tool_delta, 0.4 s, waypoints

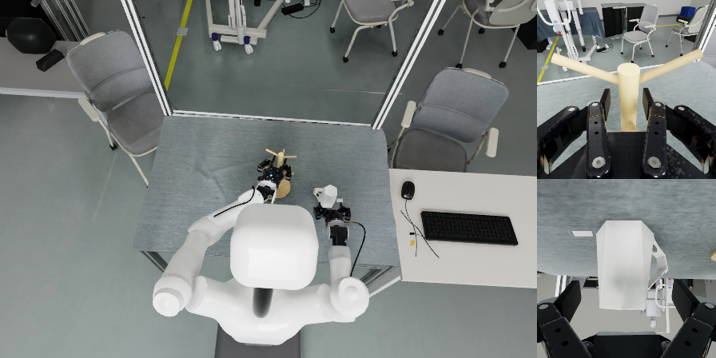R 299 1279 603, 4 54 84, -100 2 3, 88. L 76 1128 729, 30 30 91, 95 1 -31, 44. Camera 1362, 2 87 49, 100 -3 0

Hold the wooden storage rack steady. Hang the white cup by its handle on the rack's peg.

R474489512472535471501 L500501500500500500501
